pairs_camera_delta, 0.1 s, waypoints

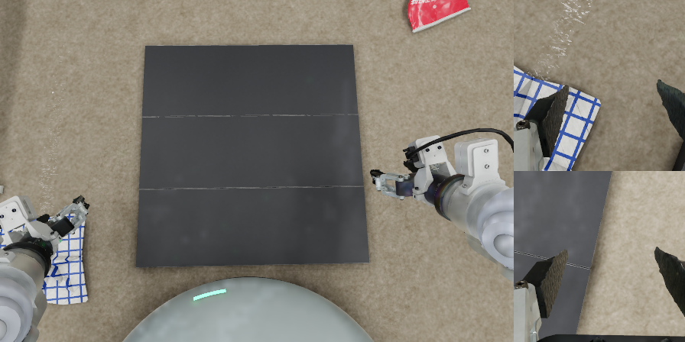R 260 -4 644, -15 -23 96, 97 -20 11, 73. L -374 71 636, -22 -34 92, 89 -46 4, 74. Camera 732, 2 -17 -99

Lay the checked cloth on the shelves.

R: position x=+11 y=+35 z=-14 rotation rx=-1.8 ry=+1.9 rz=+0.8 grip=-5 | L: position x=-34 y=+51 z=-14 rotation rx=-0.3 ry=-3.4 rz=-9.9 grip=-6
